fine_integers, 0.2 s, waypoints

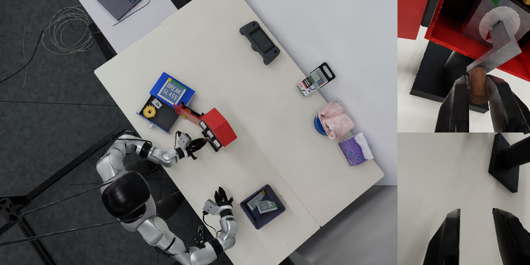R 275 -178 93, 29 77 -58, 72 22 65, 24. L 348 28 88, 96 -15 -24, -1 -87 49, 14. Camera 229 -99 1504, 9 12 -99, 80 -60 0
27490,-17783,9266,-12876,-23470,-13740,2432,34823,2803,8837,21568,4147,16167,1360

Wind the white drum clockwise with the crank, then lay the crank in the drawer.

27492,-17784,9272,-12874,-23473,-13725,2446,34655,3452,9062,21534,4167,16125,0
